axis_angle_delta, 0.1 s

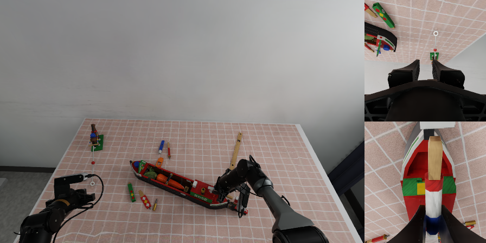R 323 -164 115, 10 37 -92, -93 37 5, 11. L 253 342 216, 68 12 -72, -18 98 -1, 23. Camera -43 -37 890, 70 2 -71, 3 -100 0

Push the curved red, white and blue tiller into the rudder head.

right position: -0.2 -0.5 -0.1; rotation: -0.78 0.07 0.62 0.4; gripper: 0.0
left position: 0.0 0.0 0.0; rotation: 0.93 0.12 -0.35 0.1; gripper: 2.4
